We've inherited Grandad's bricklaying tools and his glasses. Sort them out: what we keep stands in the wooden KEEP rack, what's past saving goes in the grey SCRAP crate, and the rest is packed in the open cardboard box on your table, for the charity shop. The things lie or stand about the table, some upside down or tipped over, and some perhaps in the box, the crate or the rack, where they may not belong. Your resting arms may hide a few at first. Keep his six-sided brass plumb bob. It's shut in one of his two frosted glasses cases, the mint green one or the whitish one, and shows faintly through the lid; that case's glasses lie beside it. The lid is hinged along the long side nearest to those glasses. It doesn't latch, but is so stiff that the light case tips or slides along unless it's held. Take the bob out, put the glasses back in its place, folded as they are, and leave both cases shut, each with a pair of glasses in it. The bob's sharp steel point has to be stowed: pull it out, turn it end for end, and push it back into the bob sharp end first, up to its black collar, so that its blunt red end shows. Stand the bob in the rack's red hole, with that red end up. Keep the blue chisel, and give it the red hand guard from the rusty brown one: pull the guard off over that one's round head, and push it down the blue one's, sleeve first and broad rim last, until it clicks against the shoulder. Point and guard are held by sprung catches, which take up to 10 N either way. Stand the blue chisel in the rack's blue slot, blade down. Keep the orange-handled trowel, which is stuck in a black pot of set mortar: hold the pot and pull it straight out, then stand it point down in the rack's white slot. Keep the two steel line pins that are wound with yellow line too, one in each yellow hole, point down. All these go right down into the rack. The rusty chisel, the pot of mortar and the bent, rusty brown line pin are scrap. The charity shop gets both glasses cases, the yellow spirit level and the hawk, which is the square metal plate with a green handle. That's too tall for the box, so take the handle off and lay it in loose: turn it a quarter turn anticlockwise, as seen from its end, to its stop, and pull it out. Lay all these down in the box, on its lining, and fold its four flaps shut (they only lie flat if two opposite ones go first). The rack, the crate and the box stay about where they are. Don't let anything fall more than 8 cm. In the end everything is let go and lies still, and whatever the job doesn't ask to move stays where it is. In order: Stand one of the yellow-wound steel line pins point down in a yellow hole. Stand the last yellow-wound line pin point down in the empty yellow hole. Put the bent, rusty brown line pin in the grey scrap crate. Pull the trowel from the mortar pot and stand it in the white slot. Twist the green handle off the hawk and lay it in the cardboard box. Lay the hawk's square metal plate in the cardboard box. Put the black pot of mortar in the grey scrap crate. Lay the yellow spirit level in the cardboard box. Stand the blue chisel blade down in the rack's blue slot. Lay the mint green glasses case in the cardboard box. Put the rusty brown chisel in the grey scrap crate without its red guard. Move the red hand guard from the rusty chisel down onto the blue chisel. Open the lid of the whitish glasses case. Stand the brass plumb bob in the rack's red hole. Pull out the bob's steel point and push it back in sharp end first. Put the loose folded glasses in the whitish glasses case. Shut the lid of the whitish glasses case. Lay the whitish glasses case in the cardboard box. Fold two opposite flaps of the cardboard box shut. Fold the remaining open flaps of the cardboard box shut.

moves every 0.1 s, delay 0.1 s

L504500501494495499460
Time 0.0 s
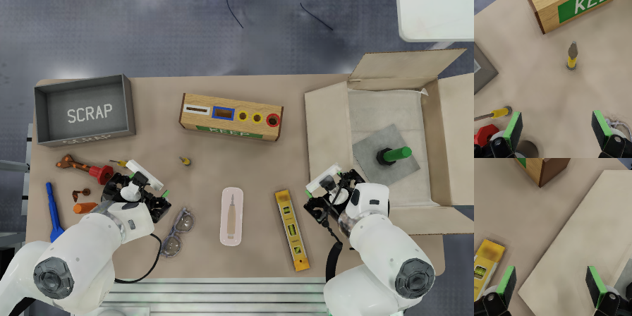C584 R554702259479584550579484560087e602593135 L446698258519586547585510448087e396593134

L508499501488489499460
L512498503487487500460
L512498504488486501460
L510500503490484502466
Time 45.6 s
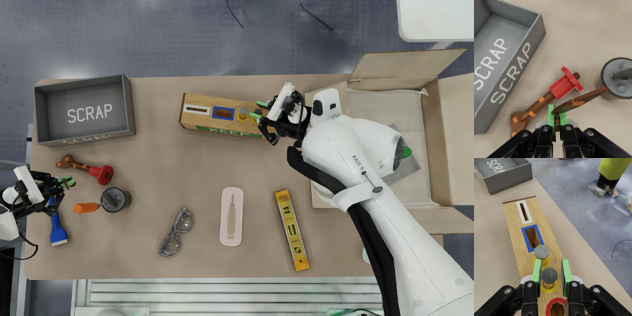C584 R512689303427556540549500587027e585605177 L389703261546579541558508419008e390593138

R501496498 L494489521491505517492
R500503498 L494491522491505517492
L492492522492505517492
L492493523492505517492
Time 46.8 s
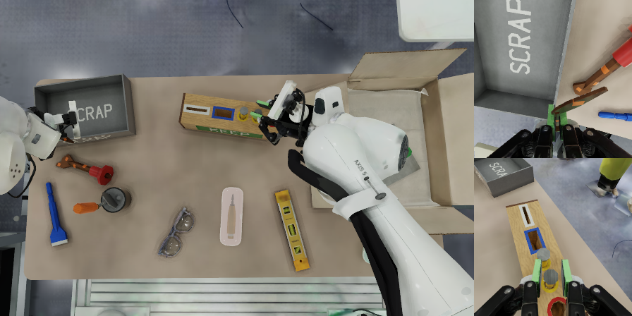C584 R512687303427556540548500588027e586604175 L378700290477597504527510404008e399600174

L494512523492505517492
L494514523492504516492
L494514521492504517492
L494516520492505517492
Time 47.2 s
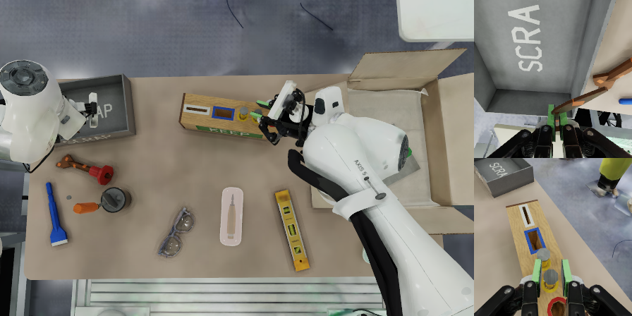C584 R512687303427556540548500588027e586604175 L374705299454589495518504402008e403608188

L496518519492505517492
L497522510495502509492
L499521504
L499518499
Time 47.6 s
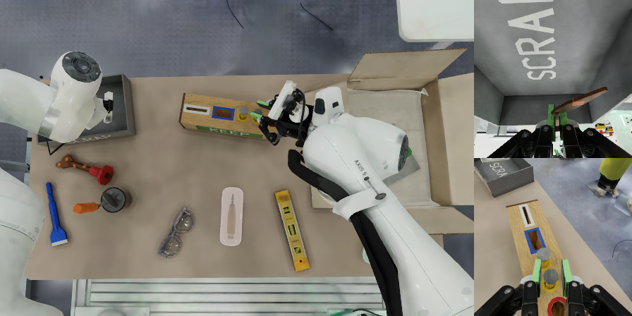C584 R512687303427556540548500588027e586604175 L373712304441580491514500401008e407616198

L501515500
L503515500
L502513501
L501510500
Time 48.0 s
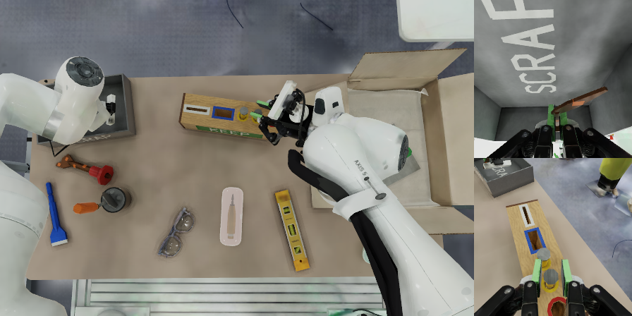C584 R512687302427556540548500588027e586604175 L373718303441581492514500401008e407618199

L501507500
L501508500
L501509500
L501511500
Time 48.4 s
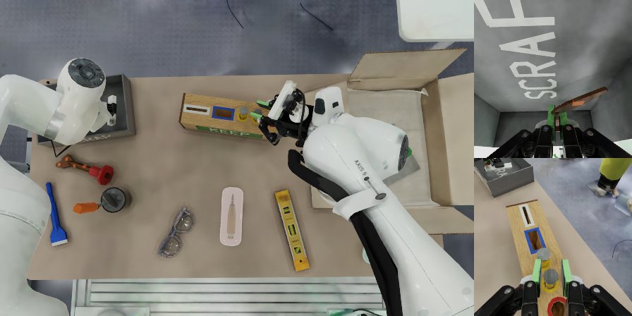C584 R512687302427556540548500588027e586604175 L373719304441581492514500401008e407618200

L502508500
L501505500
L501503500
L501503500
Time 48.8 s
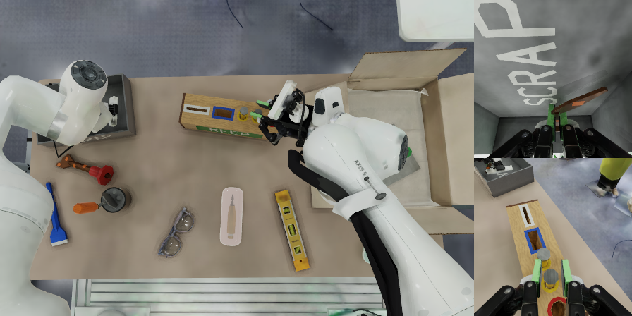C584 R512687302427556540548500588027e586604175 L373722304441581492514500401008e408619200

L502503500
L502503500
L501502500
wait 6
R487500492500497501540 L500500500500500500514
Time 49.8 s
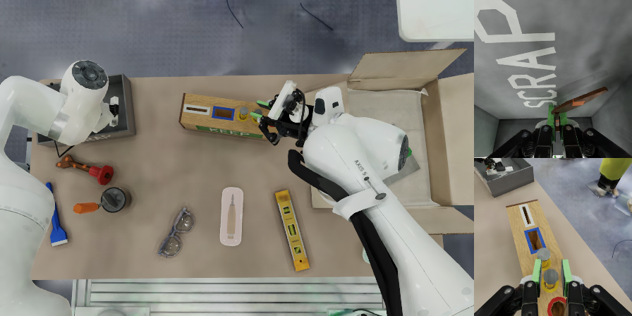C584 R512687302427556540548500588027e586604175 L373722304442581491514499401008e408619201

R474499484500494501540 L500500500500500500509
R469499481501493501540 L500500500500500500509
R471499483501494501540 L500491500
R472500483500494501538 L500482500
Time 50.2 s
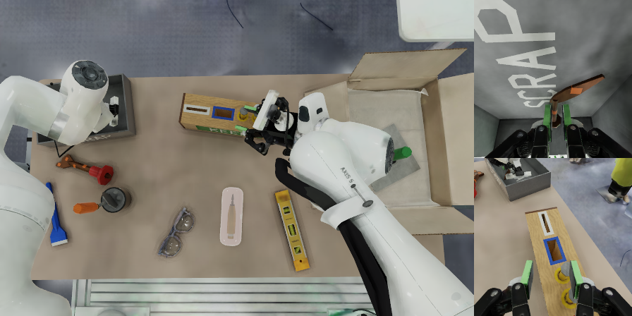C584 R501686296423555534541500591053e584604174 L373722304442581491514500401017e408619200

R471499483500493501529 L500475498
R471500483500493501520 L500476497
R471501484500493501511 L500479498
R470501485500493500500 L500479499
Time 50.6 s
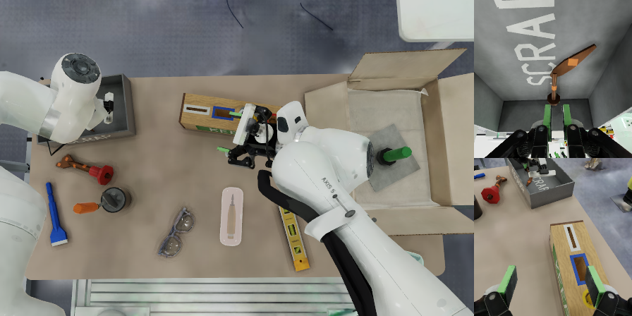C584 R489686287419553526531501595086e582604174 L373713304442581492514500401017e408616198

R469502485500493500500 L501487499
R470503484500493501500 L501496499
R471505484500493501500 L500502499
R471505485500493501500
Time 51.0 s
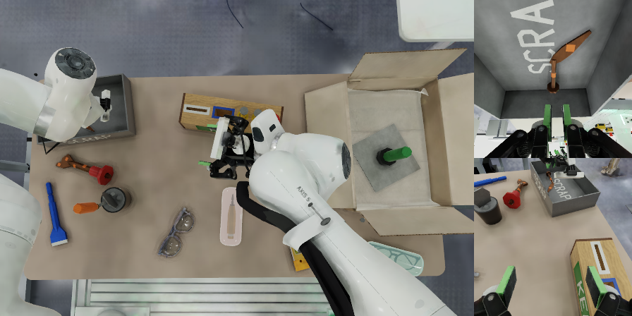C584 R476687279416552517520501598087e579606175 L373708304442581491514499401017e408615197

R470507485500493501500
R471509485500493501500
R471511486500493501500
R471511486501493501500
